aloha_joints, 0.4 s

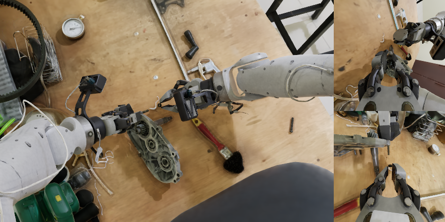R joints -9 -52 -39 -71 -44 -12 -36, 446 -86 52, 25 87 -42, 95 -14 29, 9. L joints -13 -83 69 -74 -68 -37 -5, 441 -5 87, 8 -77 -63, -43 -60 68, 8. Camera 194 28 1017, 23 -11 -97, -44 -90 0
[-0.234, -1.446, 1.202, -1.285, -1.182, -0.640, -0.086, 0.07, -0.149, -0.901, -0.684, -1.238, -0.774, -0.203, -0.622, 0.08]

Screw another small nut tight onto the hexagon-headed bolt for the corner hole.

[-0.235, -1.445, 1.202, -1.285, -1.182, -0.640, -0.085, 0.00, -0.166, -0.939, -0.677, -1.211, -0.767, -0.199, -0.617, 0.00]
